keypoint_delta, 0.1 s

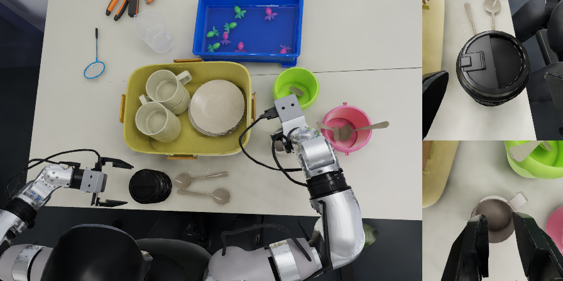R 48 746 147, -18 91 37, 94 4 34, 27. L -359 738 15, 77 62 -11, -13 -1 -99, 83. Camera 874, -18 97 16, 98 18 0

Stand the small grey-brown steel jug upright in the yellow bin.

R512512496505503499515502498 L500500500499500496501500504
